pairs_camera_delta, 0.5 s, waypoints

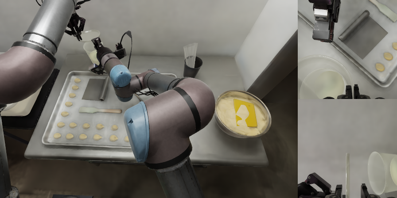R -265 -274 789, -53 -62 57, 9 63 77, 30. L -359 -314 813, 9 63 77, -79 52 -33, 5. Camera 752, -1 -53 -85

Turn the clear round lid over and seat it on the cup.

R: position x=-15 y=-23 z=+20 | L: position x=+0 y=+0 z=+0 grip=-5
